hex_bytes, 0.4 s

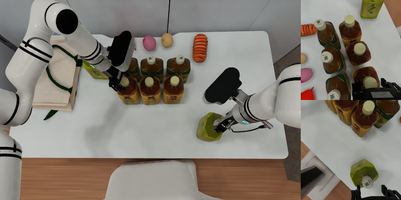R 204 611 89, -1 100 0, 72 0 70, 53. L -120 640 237, 25 97 -7, -26 0 -97, 53. Camera 848, -4 97 25, 100 4 0

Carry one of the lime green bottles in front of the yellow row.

80180189580080080024F7FB7FE805800800800265
